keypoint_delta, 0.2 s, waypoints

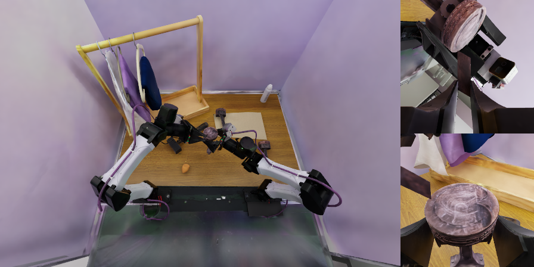R 44 728 393, -82 -5 57, 57 1 82, 70. L 10 651 346, 82 54 19, 35 -73 58, 16. Camera 976, 0 87 49, 100 0 0

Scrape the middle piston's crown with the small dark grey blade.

R500499499523497535477496469 L500500499494512490505488509
